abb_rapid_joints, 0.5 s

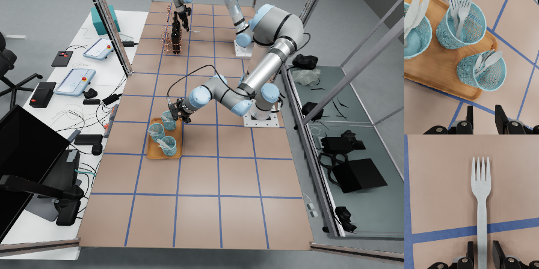R joints 56 -50 80 -104 -98 -206, 578 -642 16, -34 4 -94, 13 99 0, 25. L joints -43 -96 -103 -70 60 17, 549 570 238, 35 -34 -88, 40 -79 46, 28. Camera 449 1137 1026, -3 -49 -87, -100 -1 4
T_ROB_R: MoveAbsJ [56.4,-50.0,80.0,-103.9,-97.6,-206.0], vmax, fine, tool0;
T_ROB_R: g_MoveTo 25.0;
T_ROB_L: MoveAbsJ [-43.0,-95.9,-103.2,-70.0,60.0,17.4], vmax, fine, tool0;
T_ROB_L: g_MoveTo 27.9;

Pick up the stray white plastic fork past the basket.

T_ROB_R: MoveAbsJ [56.3,-50.2,79.8,-103.6,-97.6,-206.0], vmax, fine, tool0;
T_ROB_R: g_MoveTo 24.7;
T_ROB_L: g_MoveTo 27.7;
